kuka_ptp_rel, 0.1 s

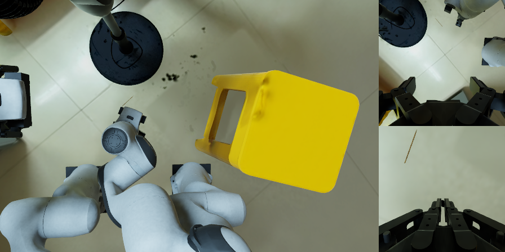R joints -1 -7 54 -167 17 162 13, 224 31 63, 0 -1 -100, -37 -93 1, 6. L joints 0 -41 0 -132 0 90 44, 322 217 451, -2 0 -100, -100 -1 2, 85. Camera 318 -89 1033, -8 -12 -99, 1 -99 12

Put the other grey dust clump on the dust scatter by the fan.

R: PTP_REL {A1 -2.62, A2 0.67, A3 -1.77, A4 0.76, A5 -2.14, A6 -0.40, A7 -1.03}
R: GRIP(0.1)
